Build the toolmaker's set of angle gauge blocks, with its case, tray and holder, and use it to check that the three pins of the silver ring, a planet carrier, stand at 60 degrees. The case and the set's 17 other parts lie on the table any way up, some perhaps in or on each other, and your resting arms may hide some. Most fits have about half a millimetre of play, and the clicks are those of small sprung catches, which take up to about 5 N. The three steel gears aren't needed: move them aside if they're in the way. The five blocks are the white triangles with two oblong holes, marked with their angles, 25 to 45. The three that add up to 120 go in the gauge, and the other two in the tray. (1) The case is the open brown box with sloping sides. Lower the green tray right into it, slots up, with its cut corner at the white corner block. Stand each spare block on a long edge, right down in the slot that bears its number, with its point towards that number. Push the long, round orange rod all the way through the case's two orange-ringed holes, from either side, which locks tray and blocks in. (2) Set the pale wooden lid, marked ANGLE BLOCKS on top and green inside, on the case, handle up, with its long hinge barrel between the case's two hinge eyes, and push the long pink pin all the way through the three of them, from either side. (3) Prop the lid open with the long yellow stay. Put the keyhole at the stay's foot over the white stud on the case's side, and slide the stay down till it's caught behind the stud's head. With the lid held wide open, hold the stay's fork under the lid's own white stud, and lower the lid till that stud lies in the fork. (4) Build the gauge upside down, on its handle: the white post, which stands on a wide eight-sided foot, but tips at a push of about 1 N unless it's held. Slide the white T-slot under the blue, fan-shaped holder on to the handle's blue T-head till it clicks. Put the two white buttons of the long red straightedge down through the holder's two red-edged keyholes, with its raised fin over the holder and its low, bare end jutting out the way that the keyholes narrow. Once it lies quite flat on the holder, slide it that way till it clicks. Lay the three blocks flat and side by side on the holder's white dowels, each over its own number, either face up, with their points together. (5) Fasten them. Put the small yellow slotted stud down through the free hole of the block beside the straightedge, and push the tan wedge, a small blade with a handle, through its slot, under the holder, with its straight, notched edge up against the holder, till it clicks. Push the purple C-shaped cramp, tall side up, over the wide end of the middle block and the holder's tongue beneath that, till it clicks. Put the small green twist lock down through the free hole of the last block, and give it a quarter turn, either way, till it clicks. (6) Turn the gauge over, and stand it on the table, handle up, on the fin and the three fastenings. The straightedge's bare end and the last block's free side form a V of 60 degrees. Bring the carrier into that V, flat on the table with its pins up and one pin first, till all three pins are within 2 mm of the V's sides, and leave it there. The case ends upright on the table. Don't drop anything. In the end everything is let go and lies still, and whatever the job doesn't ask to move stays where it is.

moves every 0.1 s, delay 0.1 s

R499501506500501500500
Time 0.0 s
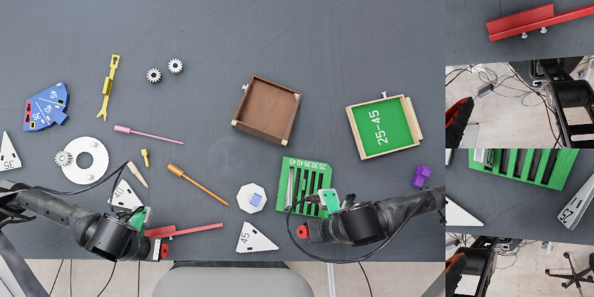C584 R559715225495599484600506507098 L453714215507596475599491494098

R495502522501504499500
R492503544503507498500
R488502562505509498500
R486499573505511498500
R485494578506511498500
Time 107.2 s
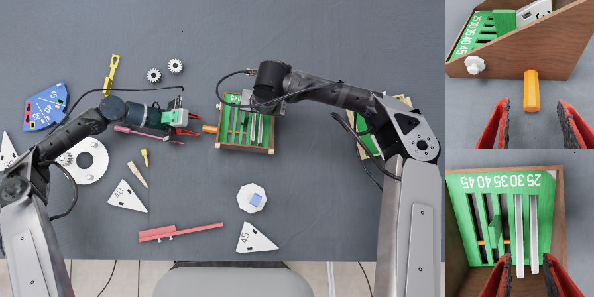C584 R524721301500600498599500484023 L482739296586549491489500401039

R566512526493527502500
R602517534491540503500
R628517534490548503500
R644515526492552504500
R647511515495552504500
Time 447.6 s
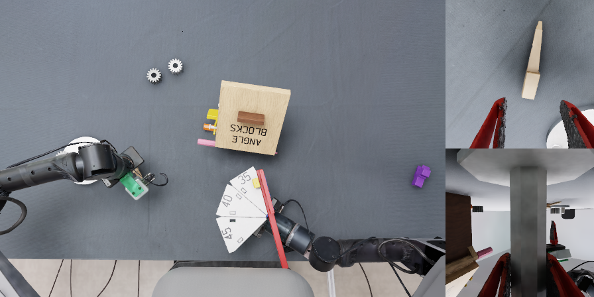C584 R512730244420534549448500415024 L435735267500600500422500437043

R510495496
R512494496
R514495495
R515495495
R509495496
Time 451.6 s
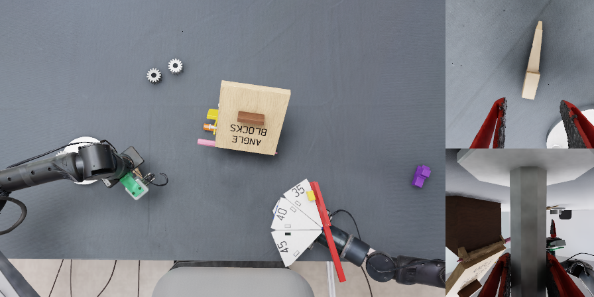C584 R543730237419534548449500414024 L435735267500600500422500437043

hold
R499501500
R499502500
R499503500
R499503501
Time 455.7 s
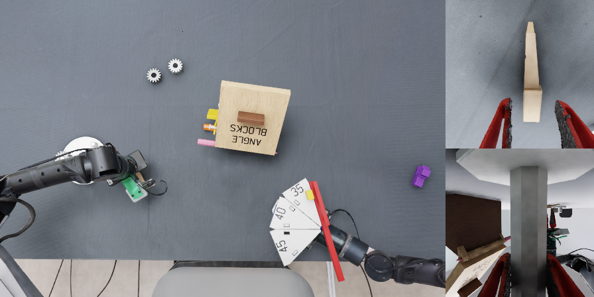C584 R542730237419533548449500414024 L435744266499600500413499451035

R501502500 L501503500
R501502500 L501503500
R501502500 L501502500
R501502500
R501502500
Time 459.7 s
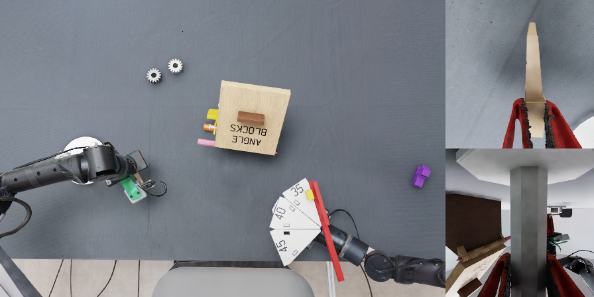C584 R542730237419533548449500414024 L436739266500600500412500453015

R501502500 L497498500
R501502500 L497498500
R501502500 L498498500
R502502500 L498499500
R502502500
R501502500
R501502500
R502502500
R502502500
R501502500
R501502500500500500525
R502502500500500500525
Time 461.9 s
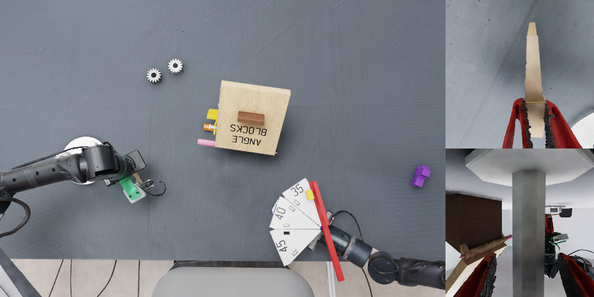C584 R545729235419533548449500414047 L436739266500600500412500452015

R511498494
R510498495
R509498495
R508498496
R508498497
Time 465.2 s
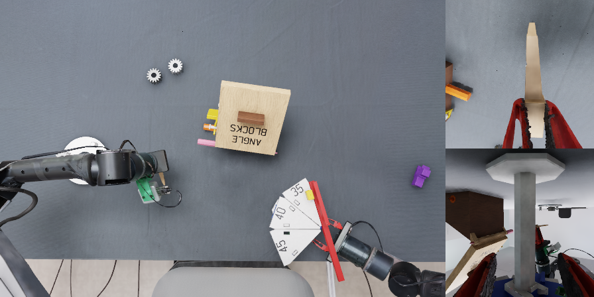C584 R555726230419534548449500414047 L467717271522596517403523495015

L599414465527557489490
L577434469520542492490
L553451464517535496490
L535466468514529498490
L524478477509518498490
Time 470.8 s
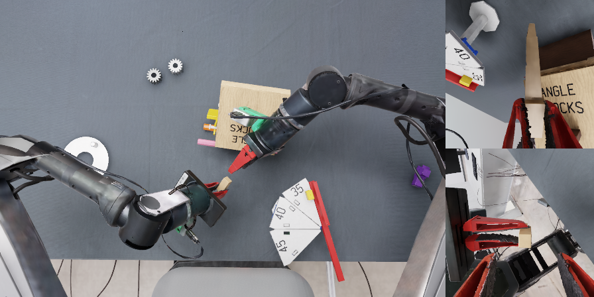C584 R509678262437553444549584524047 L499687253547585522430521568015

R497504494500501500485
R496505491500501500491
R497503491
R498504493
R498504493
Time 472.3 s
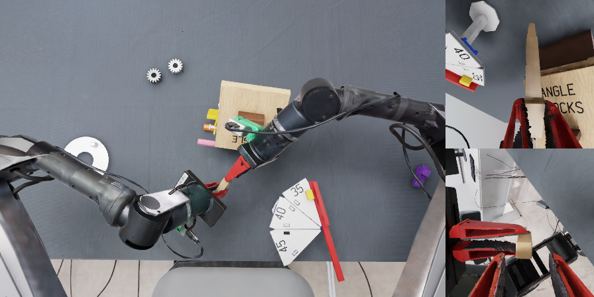C584 R506682258436554445549583525033 L499687253547585522430521568015

R497502495
R497502496
R497501496
R497502496
R497502496
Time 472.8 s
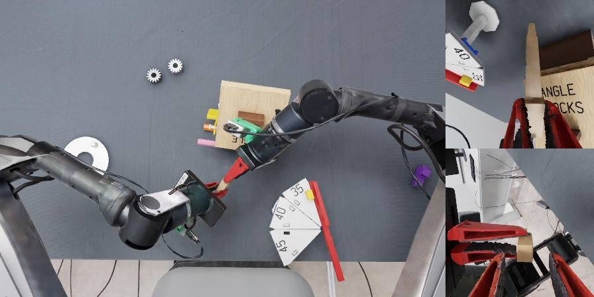C584 R505682257436554445549583525033 L499687253547585522430521568015

R497502495
R497502495
R497502495
R497502496
R497502496
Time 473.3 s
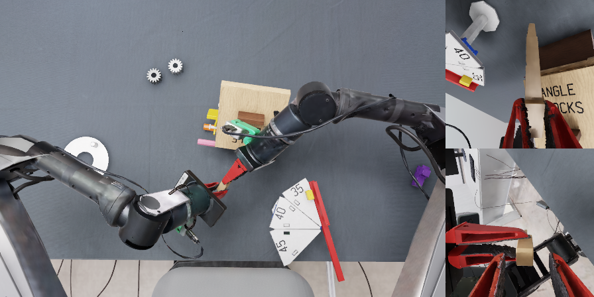C584 R504683256436554445549583525033 L499687253547585522430521568015

R497502496
R498501496
R498500497
R498500497
R498501497
R499501498
hold
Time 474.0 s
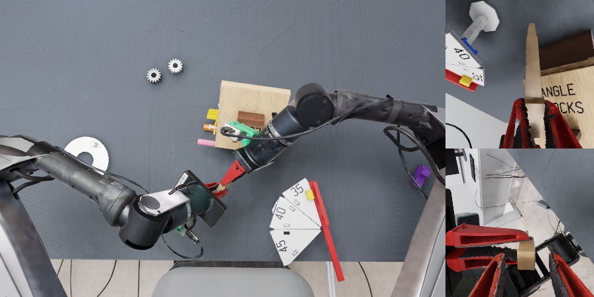C584 R504683255436554445549584524033 L499687253547585522430521568015

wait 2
R499500499
R498501498
R498502497
R498502498
R498501498
R498501498
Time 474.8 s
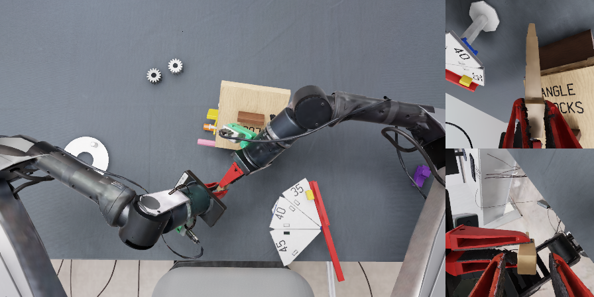C584 R503684255436554445549584524033 L499687253547585522430521568015

R498501498
R498501498
R498501498
R499501499
R499501499
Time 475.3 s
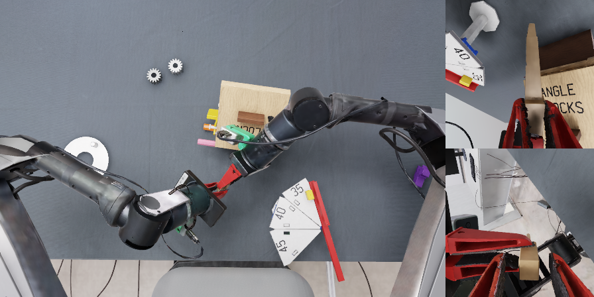C584 R502684254436554445549584524033 L499687253547585522430521568015

R499501499
R498501498
R498502498
R499501498
R499501499500500500468
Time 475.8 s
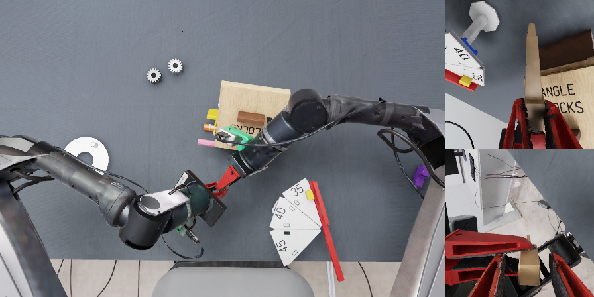C584 R501685253436554445549584524033 L499687253547585522430521568015

R500500500500500500468
R500500500500500500482
R500499500500500500487
R500499500500500500487
R500499500500500500487
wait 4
L500500500500500500532
L500501500500500500532
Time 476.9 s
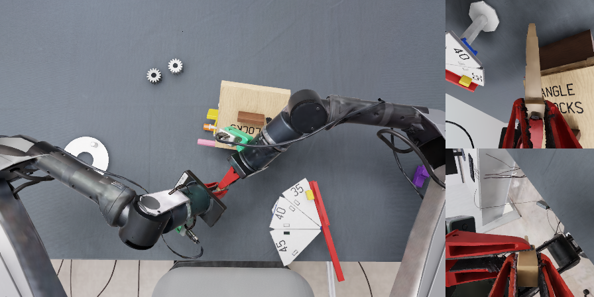C584 R501685253436554445549583525014 L498687253547586522430521568022

L500500500500500500524
L500500500500500500505
hold
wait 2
L498496499
L495493498
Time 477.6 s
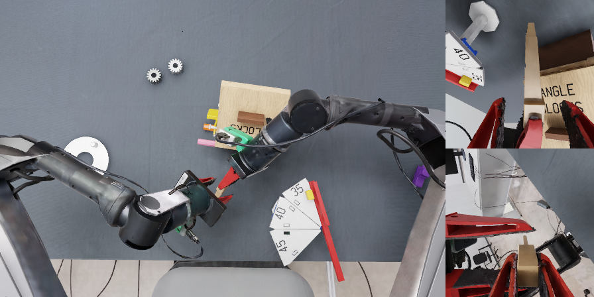C584 R501685253436554445549583525014 L498687253547586522430521568045

L493490498
L493489499
L492487499
L492486498
L492487499
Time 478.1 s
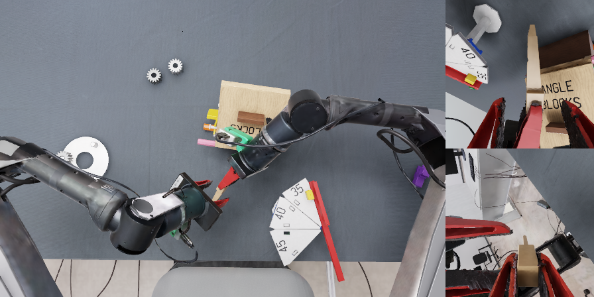C584 R501685253436554445549583525013 L496682252547586521431521569045

L492487499
L491487498
L492487499
L495492501
L497497501
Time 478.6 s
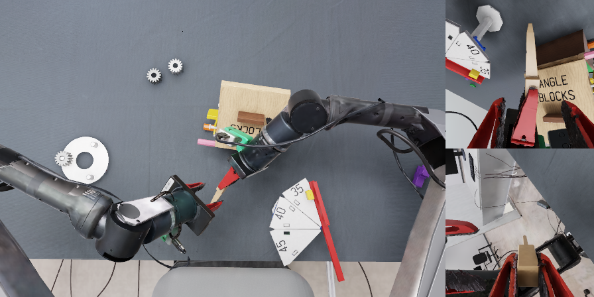C584 R501685253436554445549583525013 L493677251547586522430521568045

hold
hold
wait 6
R504500502499501499490
R515500508499504499490
R530499516499508498490
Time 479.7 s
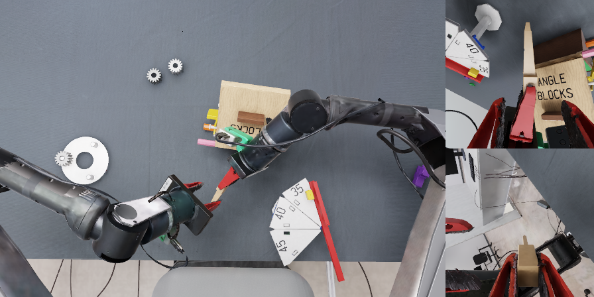C584 R502685254436554445550583523013 L492677251547585522430521568045

R548499524498513497490
R563496527497517496490
R576494526497520496490
R584493523497522496490
R590491516497524497490
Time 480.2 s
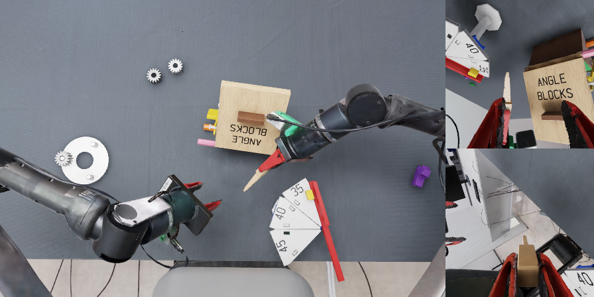C584 R530683263427555460558581505013 L492677251547585522430521568045

R591489508497525497490
R590488500496525498490
R584487493497524499490
R575488487497523499490
R564488483498520500490
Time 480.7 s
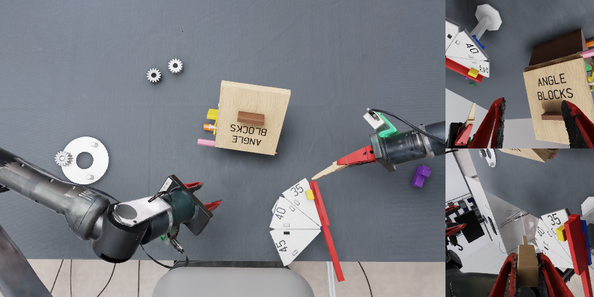C584 R568678262418556485558579478013 L492677251547585522430521568045

R552490482498517500490
R539492484499513500490
R524494489500508501490
R511497495500504501490
R503499498
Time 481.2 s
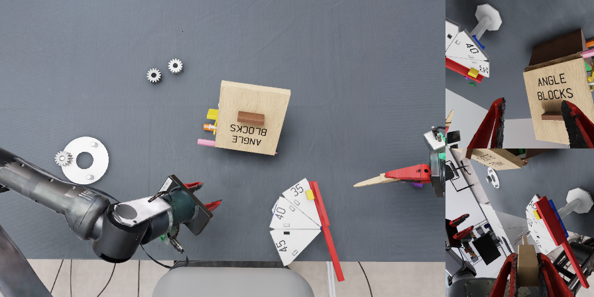C584 R585675257416555499552578465014 L492677251547585522430521568046

hold
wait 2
R499504500496500501490
R498516502483503503490
R496533505467506506490
R493551506454508507490
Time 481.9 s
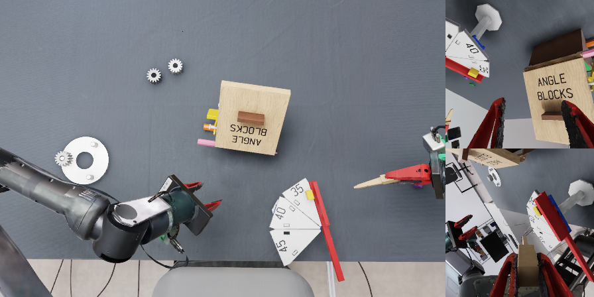C584 R584679257413549493545572447014 L492677251547586522430521568046

R488565502446508508490
R483573496445508509490
R480574491449507508490
R482565486458505506490
R486545487472503504490
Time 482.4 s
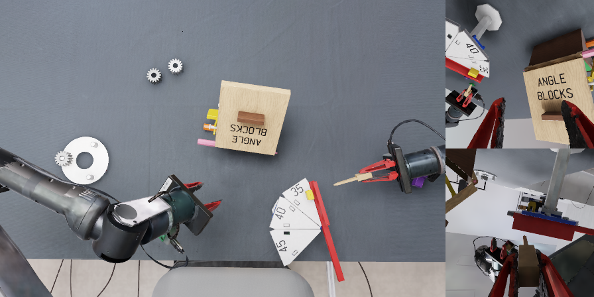C584 R579707258405522476526511404014 L492677251547586522430521568046

R491523491487501502490
R497508496496500500490
R500502499
hold
hold
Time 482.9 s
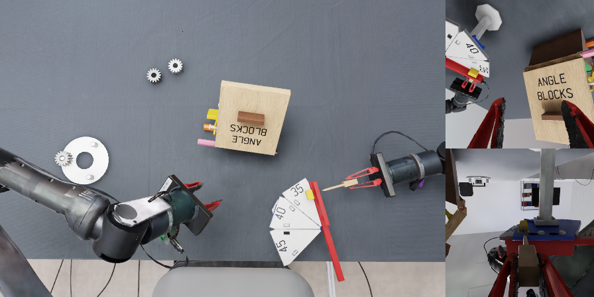C584 R577713255405517475526500403014 L492677251547586522430521568046

hold
L501500501
L504500502500500498500
L507500504501500496500
L510500507501500494500
L512502508501499492500
L514502511501499491500
L516503512501499490500
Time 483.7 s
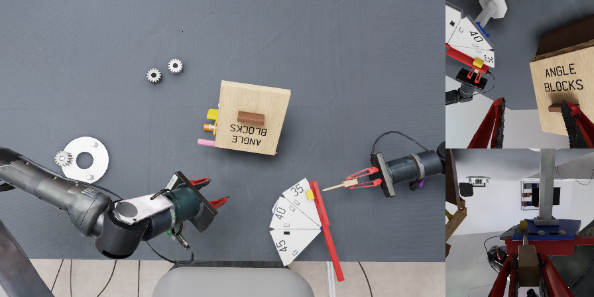C584 R577713255405517475526500403014 L497677253555580523433525570046

L517503514502499488500
L517504514502499487500
L516505515501498487500
L516505516502498486500
L515505516503498486500
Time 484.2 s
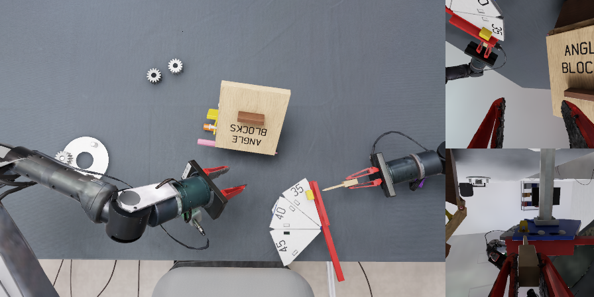C584 R577713255405517475526500403014 L507676260573562528441536572046

L513507515503498486500
L512509514504498486500
L509511513504498487500
L507513510504498487500
L504514509505498488500
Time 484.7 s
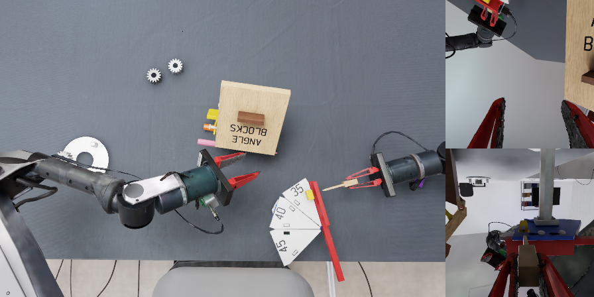C584 R577713255405517475526500403014 L514678267586538534451542576046

L502517506506498489500
L501519503506498490500
L499521499506499491500
L498523495507500492500
L496526492507499494500
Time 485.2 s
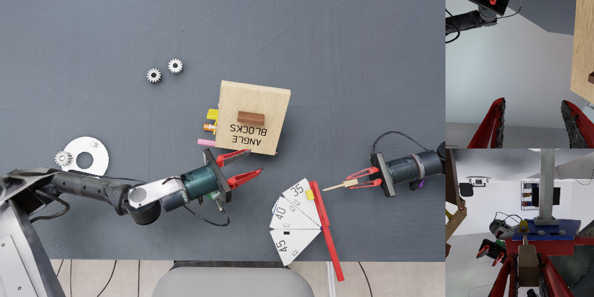C584 R577713255405517475526500403014 L515683267591516538459538583046

L496528488507499495500
L496528483507501496500
L496530480507501498500
L496530477508501499500
L496530474507502500500
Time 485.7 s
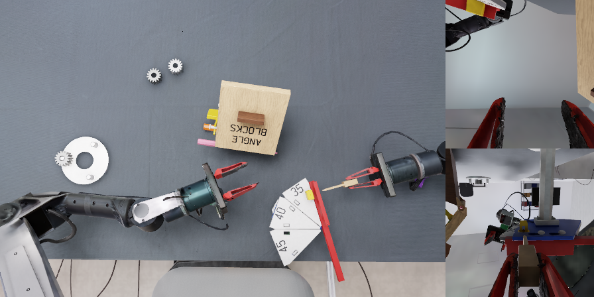C584 R577713255405517475526500403014 L514694259592502538463525589046

L496531471506502500500
L496530470506502501500
L497530469506503502500
L498528469506503502500
L498527470505503503500
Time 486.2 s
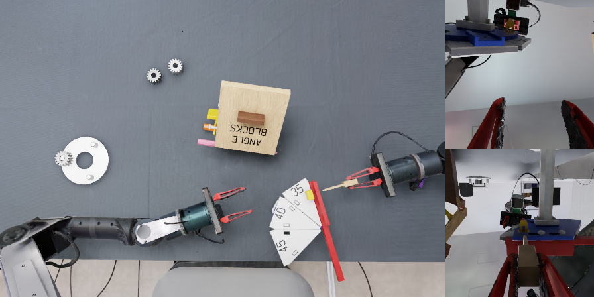C584 R577713255405517475526500403014 L513706244594498533468511594046

L498525470504503503500
L498522472504503503500
L498520475503503503500
L498517479502503502500
L498514483502502502500
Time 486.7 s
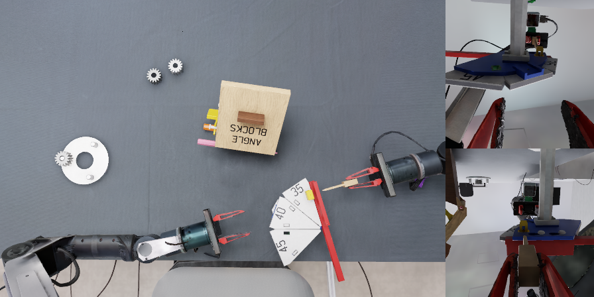C584 R577713255405517475526500403014 L513714232596499527473503596046

L498511488
L498508493501500501500
L499505497
L499504499
L499503500
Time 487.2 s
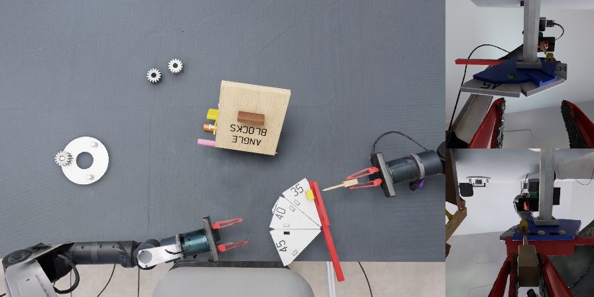C584 R577713255405517475526500403014 L512717228597499526474500597046

L499503500
L499502500
L499502500
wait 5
L506502502
L511504504
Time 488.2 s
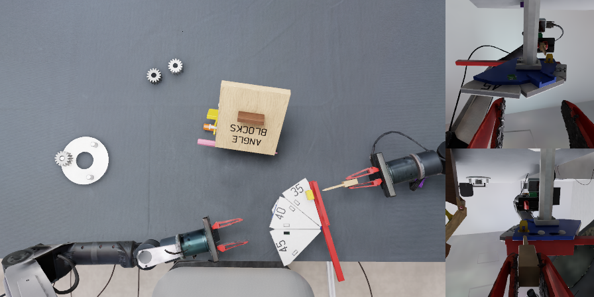C584 R577713255405517475526500403014 L512718228597500526474500597046

L515503505
L518500504
L518500504
L517500504
L516501505
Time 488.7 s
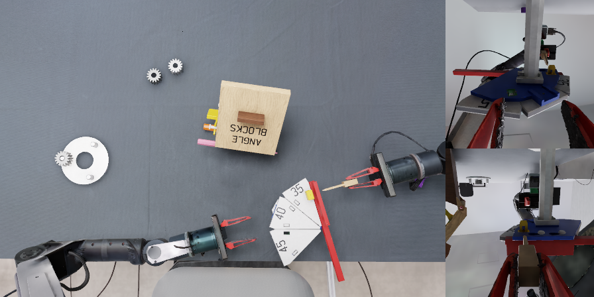C584 R577713255405517475526500403014 L518721229597501526474501597046

L516501505
L517501506
L517501505
L516501505
L515500504
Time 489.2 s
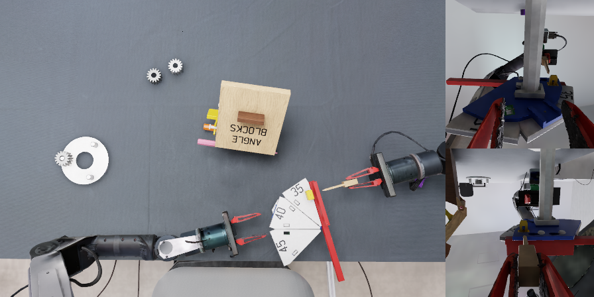C584 R577713255405517475526500403014 L525724231597501526474501597046

L511499504
L510498503
L510498504
L511498504
L511498504
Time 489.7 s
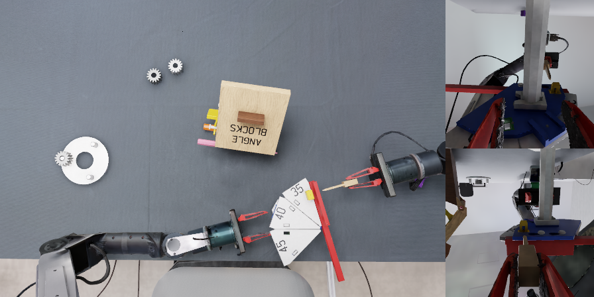C584 R577713255405517475526500403014 L529725232597501526474501597046

L510498503
L509497503
L508497503
L507497503
L507498502
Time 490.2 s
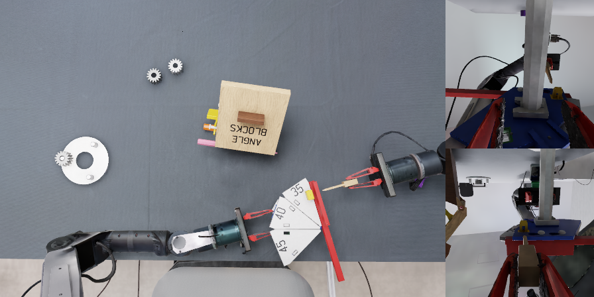C584 R577713255405517475526500403014 L532725233597501525475501597046

L507498502
L507498503
L506497503
L506497502
L505497502
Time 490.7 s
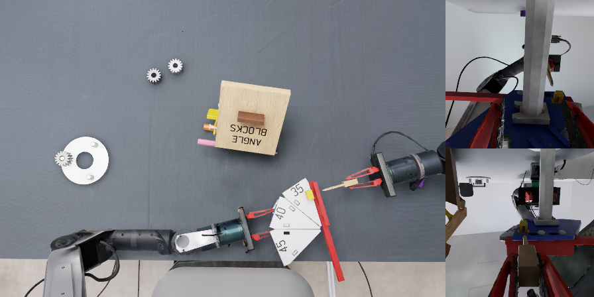C584 R577713255405517475526500403014 L534725233597501525475501597046

L505498502
L505498502
L505498502
L505497502
L505497502
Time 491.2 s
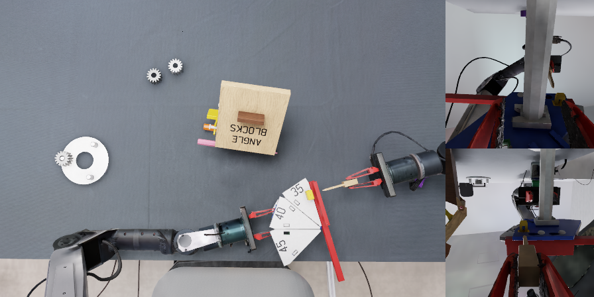C584 R577713255405517475526500403014 L535725234597501525475501597046

L505498502
L505498502
L504498503
L505497502
L505497502
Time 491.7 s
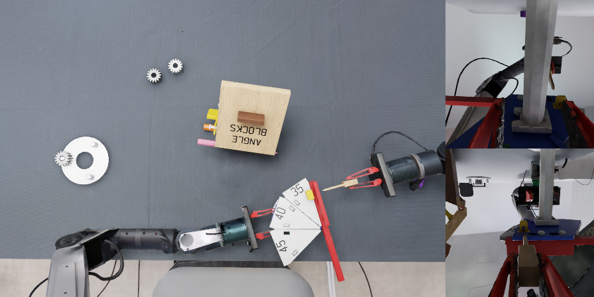C584 R577713255405517475526500403014 L536726234597501526474501597046

L504497502
L503497502
L502497502
L502497501
L502497501
L502497501
L501498501
hold
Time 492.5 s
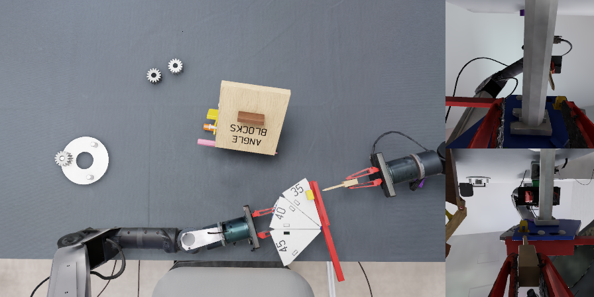C584 R577713255405517475526500403014 L537725235597500526474501597046

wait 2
L503500501
L506500502
L508500502
L508500502
L507500502
L505500502
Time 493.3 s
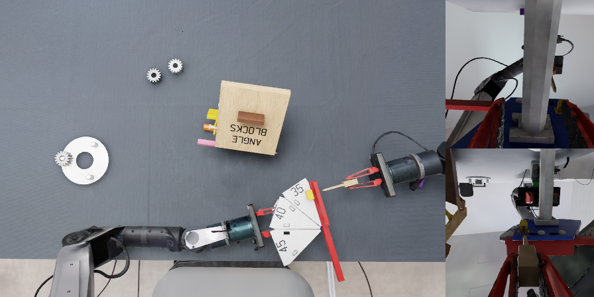C584 R577713255405517475526500403014 L540725235597500526474501597046

L504500502
L504501502
L504501502
L504501502
L504501502501500501500
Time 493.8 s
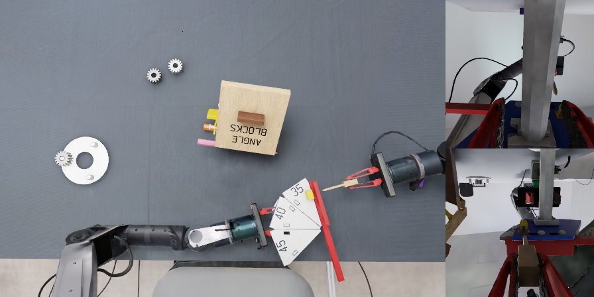C584 R577713255405517475526500403014 L542725236597500526474501597046

L503501501
L503500501
L503501501
L503501501
L502501501
